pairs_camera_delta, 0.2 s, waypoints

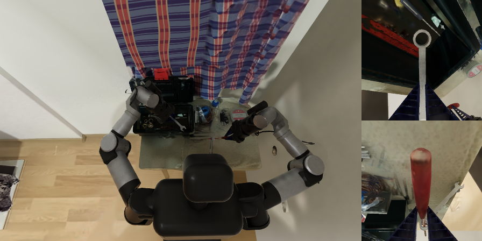R 261 97 1104, -39 40 83, 2 90 -43, 17. L -41 -7 1128, 42 35 84, 67 -74 -2, 11. Camera 1185, -1 -43 -90

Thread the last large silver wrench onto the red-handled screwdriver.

R: position x=+0 y=+0 z=+0 rotation rx=+0.0 ry=+0.0 rz=+0.1 grip=-17 | L: position x=+11 y=+19 z=-9 rotation rx=+4.3 ry=+7.4 rz=+4.2 grip=-11
